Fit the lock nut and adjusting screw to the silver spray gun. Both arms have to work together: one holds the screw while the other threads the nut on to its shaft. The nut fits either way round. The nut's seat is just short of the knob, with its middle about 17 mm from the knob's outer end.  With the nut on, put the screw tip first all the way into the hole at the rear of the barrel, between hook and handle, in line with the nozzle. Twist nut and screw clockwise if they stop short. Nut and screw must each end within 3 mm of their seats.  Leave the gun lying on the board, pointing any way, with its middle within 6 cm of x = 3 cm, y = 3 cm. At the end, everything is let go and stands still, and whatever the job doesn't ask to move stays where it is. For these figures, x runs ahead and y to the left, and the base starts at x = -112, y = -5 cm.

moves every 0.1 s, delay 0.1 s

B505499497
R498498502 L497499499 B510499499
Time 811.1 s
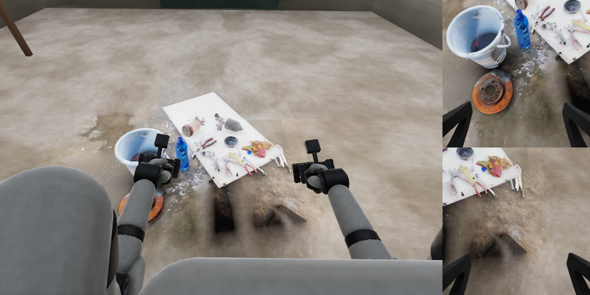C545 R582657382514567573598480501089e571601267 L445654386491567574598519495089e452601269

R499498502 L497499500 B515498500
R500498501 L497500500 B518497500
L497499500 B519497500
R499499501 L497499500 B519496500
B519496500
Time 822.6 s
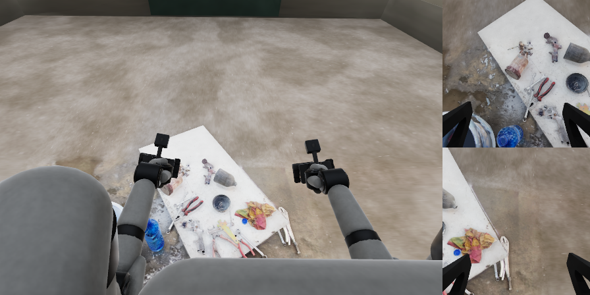C544 R582656386513567573598480502089e573601270 L445653388490567574598519496089e453600271

B519495500
B519495500
B514496500
B509497500
B505498500
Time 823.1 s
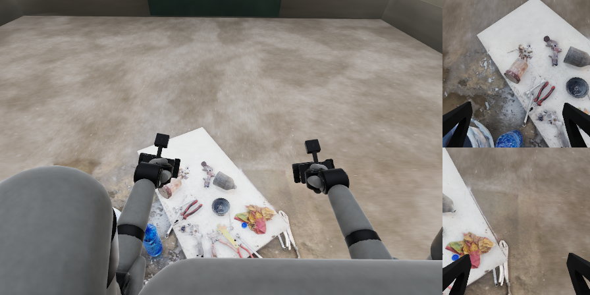C545 R586663381513567573598480501089e575607264 L449660383490567574598519495089e456607266

hold
hold
hold
hold
R492497491495498510460 L510503491496504502460
R483494481490495520460 L519505483493509503460
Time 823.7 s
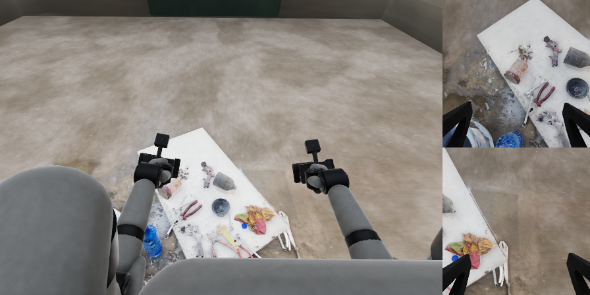C546 R581662379510570571599485502076e572607264 L447659385491568573598520493075e451606267

R481490476489494524460 L529507475490514505460
R484493473488494524474 L531513468487516506475
R480496472487494525490 L533512466486517506490
R480493474487494524500 L532510467486517506500
R480491475488494524500 L531509468487517507500
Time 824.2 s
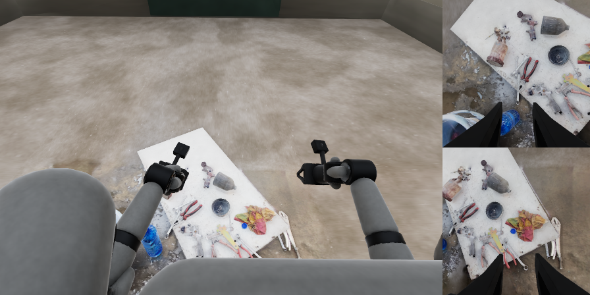C546 R570658367469578554595530510029e577606261 L464664369504582558590523462030e444604265

R480490476488493524500 L531506471487517507500
R482489477488494524500 L531505472488517507500
R483489477488494524500 L531504473488517507500
R483490476488494524500 L531505472488517506500
R482490476487494524500 L530505473488516506500
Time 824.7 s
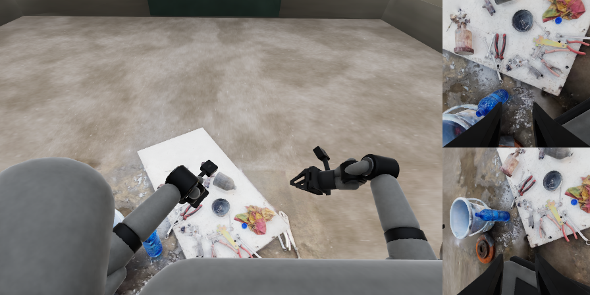C546 R559654354431565533571570509029e583602263 L483668353510593536570519432030e440598270

R483489477487494524500 L528506473487516507500
R483488477488494524500 L530507472487517507500
R481489475488494525500e521481508 L533504475488517506500
R482489475487494525500e521478511 L533503477489516506500
R486490477488495523500 L528502481491513505500
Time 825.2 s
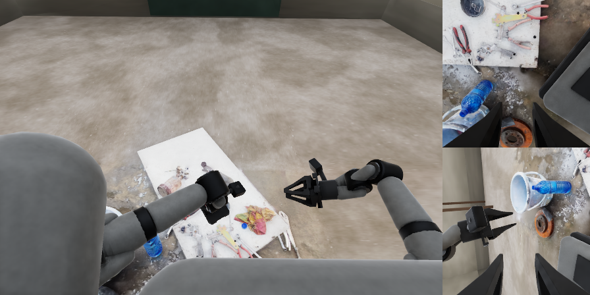C546 R547648340405528512527596495029e590595267 L500673334504600509543506410030e444590281

R487487480489495523500 L525502485492511504500
R486488482490495521500e506480520 L518501489494509503500
R489491484491495518500e501481521 L514500492496507503500
R498492496496498510500 L506500497498503502500
R502496503
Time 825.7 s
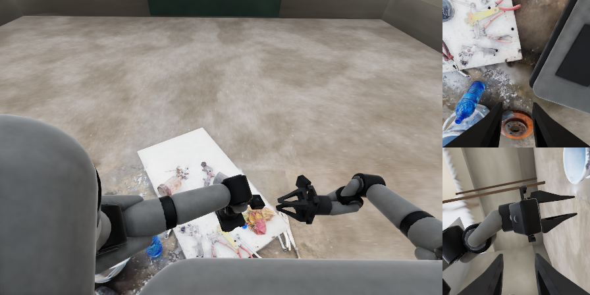C546 R541644332400499502499598481029e593588273 L507673329501600500532500405030e449587288

R501498503
hold
hold
hold
hold
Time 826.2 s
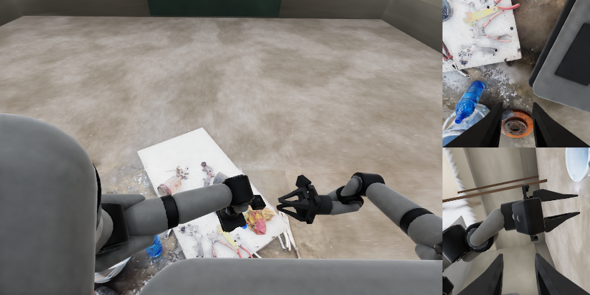C546 R541644332400499502499598482029e593588274 L506673329500600500532500405030e450588288

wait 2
R500507501e500508499 L500507500e500507500
R500514501e500515499 L500514500e500514500
R497518499e503519499 L502519498e498520500
R498523497e505523498 L503522497e498524501
R498523496e506524498 L503522498e497525502
R499522498e508525498 L503522499e496526503
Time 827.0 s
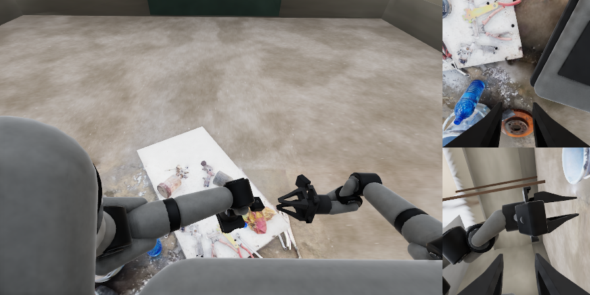C545 R541643335400499502499599484029e592587277 L506674330499600499533499406030e452587288

R501525498e507525498 L502522501e496525502
R501526497e504524499 L501523500e497524501
R498522499e505523499 L500522499e497524501
R499522499e506524499 L502523498e496525502
R501525498e505524498 L501523499e497525501
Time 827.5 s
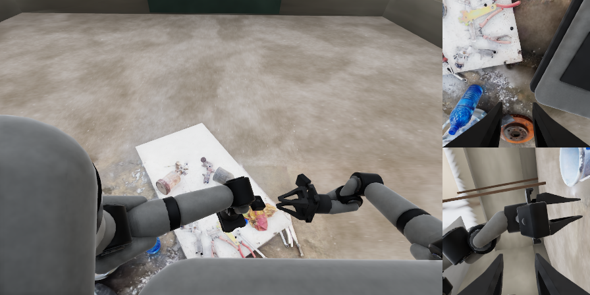C545 R544644335400500501500599483029e596587277 L509673330499600500533500406030e454587288

R498522498e506523499 L500522499e496524502
R499521500e507524499 L501523499e496526502
R501525498e506524498 L502523499e497525502
R501525499e503524499 L499523500e497524501
R499522499e504523499 L499522500e497523501
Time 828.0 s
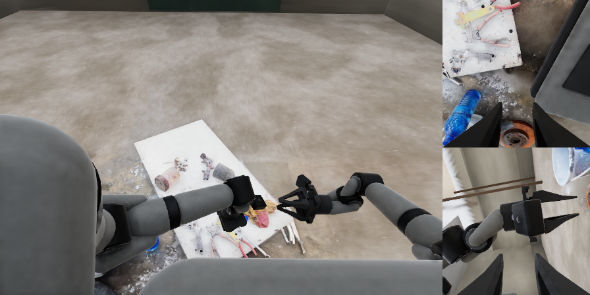C545 R544642335400500499501599483029e597585279 L509671331499600500535500406030e455584287

R499521500e505524499 L501523499e497525501
R501524499e504524498 L502523498e497524501
R499522499e505523499 L500522499e496523501
R499522499e506524498 L501523498e496525502
R501524498e506524498 L502522500e497525501
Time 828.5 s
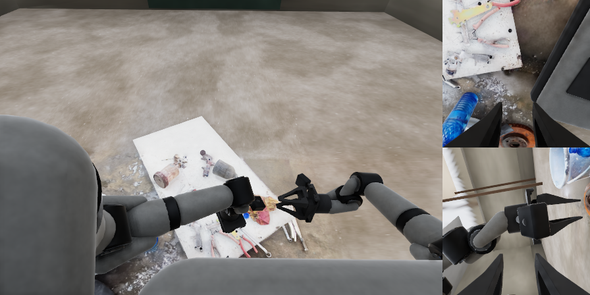C546 R541645332400500501500599484029e592589275 L505675328499600500533500406030e450588286

R499522498e506523498 L501521500e496524502
R499522499e507524498 L502523499e496526502
R501526497e506524499 L502523499e497525502
R501525498e504523499 L500523500e497524501
R499522499e504523499 L499522499e497523501
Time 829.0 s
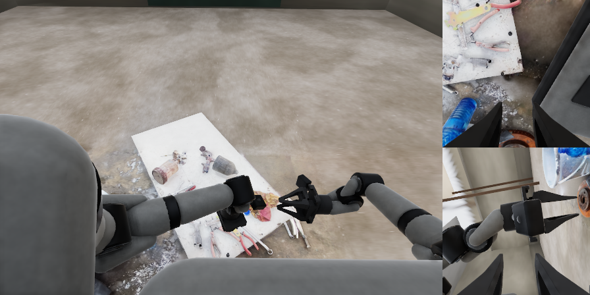C546 R544642334400500500500599483029e596585276 L508671330499600500534500406030e454585287

R499521500e505524499 L501523499e496525501
R501524499e504523499 L502523499e497525501
R499522499e505523499 L500522499e497524501
R499522500e506524499 L502522498e496525502
R501525498e505524499 L502522499e497525501
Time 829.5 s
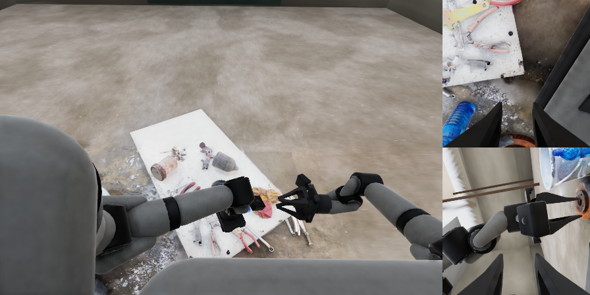C546 R544648335400500501500599483029e595591277 L509677330499600500533500406030e454590288

R498522498e506523498 L501522499e496524502
R499521499e507524498 L502523499e496526502
R502525498e506524498 L502523499e497525502
R502525498e503523499 L501522500e497524501
R498522499e504523499 L500522499e497523501
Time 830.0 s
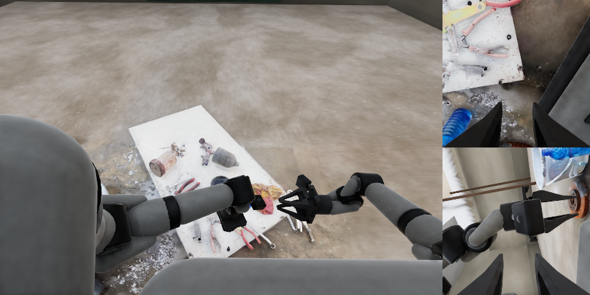C545 R540648331400500501500599483029e592591274 L505677327499600500534500406030e450591285

R499522500e505524499 L500523499e497525501
R501525498e504524499 L502523499e497524501
R499521499e505523499 L501522499e497523501
R499521499e506524499 L501523498e496525502
R502525498e505524499 L501523500e497525501
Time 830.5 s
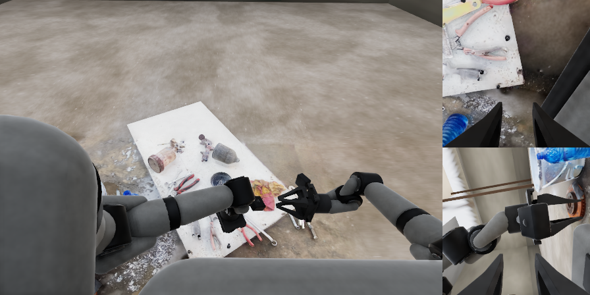C545 R539640334400500501500599484029e590583276 L504670330499600500533500406030e449583288

R499523498e506523499 L501521500e496524502
R499522499e507524499 L502523499e496526502
R501525498e506524498 L502523499e497525502
R501524499e503524499 L500523499e497524501
R498521500e504523499 L500522499e497523501
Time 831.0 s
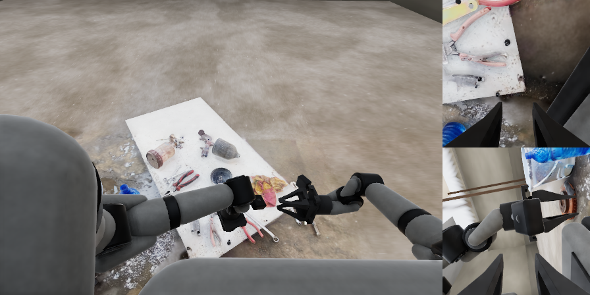C545 R545645332400500502500599483029e596588274 L509674328499600500533500406030e454588287

R499521500e505524499 L501523499e497525501
R502525499e504523499 L501523499e497524501
R499522498e505523499 L500522499e497523501
R499522499e506524499 L501523498e496525502
R501525498e505524499 L502522500e497525501
